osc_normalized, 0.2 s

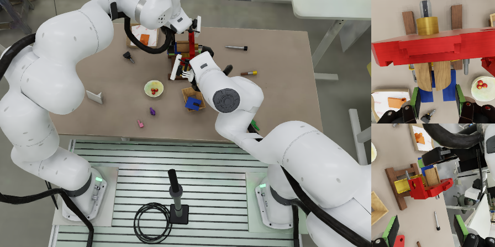R 384 -47 235, 76 21 -62, 65 -23 72, 88. L 525 59 144, 1 -2 -100, -100 -6 -1, 60. Camera -204 -17 1076, 38 0 -92, 4 -100 1

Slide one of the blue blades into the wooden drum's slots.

[0.000, 0.000, 0.000, 0.000, 0.000, 0.000, -1.00, 0.006, -0.089, 0.003, 0.011, -0.001, 0.012, 0.57]
